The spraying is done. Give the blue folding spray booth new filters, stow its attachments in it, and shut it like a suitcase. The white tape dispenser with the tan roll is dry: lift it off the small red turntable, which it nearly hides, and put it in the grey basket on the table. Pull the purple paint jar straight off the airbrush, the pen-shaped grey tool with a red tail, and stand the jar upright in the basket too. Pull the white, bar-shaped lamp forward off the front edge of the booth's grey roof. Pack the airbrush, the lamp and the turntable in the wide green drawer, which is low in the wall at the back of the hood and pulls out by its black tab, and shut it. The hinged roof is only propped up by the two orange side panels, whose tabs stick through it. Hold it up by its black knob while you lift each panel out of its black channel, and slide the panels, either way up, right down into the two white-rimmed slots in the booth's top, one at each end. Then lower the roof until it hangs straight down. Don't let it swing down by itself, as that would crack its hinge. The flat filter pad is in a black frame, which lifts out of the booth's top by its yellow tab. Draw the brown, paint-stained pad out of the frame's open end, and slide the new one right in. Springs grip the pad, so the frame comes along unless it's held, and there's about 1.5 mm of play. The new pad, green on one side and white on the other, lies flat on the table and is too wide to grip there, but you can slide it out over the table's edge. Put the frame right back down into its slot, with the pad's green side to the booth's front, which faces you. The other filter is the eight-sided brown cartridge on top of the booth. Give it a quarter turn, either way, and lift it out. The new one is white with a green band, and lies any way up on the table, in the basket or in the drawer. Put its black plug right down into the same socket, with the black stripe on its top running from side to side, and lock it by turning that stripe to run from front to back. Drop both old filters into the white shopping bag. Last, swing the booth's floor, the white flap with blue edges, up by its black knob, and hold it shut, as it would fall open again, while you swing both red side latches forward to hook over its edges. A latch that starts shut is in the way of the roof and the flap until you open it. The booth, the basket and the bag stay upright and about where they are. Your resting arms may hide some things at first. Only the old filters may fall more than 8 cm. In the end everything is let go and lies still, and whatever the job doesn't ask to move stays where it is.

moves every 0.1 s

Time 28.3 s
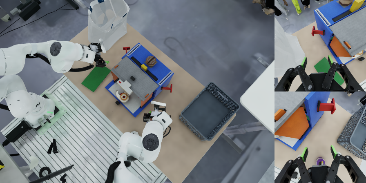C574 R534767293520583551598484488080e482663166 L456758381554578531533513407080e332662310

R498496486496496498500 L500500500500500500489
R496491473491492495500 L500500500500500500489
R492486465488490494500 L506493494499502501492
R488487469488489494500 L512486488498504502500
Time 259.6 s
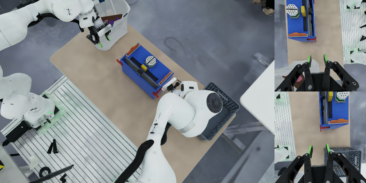C574 R544730302472593525568500573048e496664185 L458730386527593473430499428049e348664326

done
